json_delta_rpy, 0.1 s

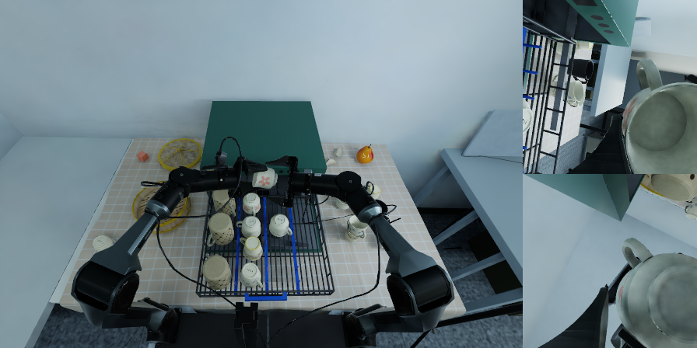R 323 -9 341, 27 92 -28, -87 11 -48, 92. L 331 19 347, 34 -89 -30, 17 -26 95, 67. Camera -97 12 897, 62 0 -78, 2 -100 2

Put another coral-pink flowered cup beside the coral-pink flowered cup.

{"left": {"grip": 0.56}}
